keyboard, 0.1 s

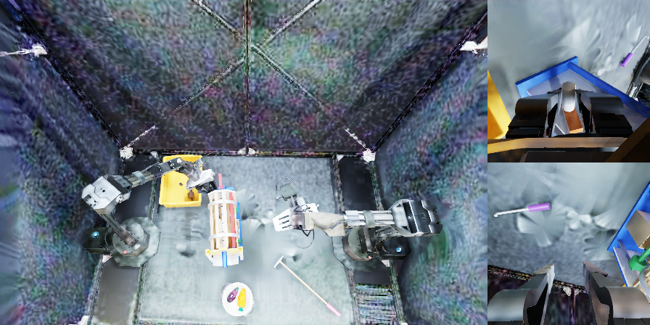R 153 995 276, -10 94 33, -94 1 -33, 30. L -130 1145 420, 64 71 -27, 75 -66 6, 16. Camera 1236, -1 89 45, 100 1 0

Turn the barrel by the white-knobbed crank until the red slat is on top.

L> r5 x16
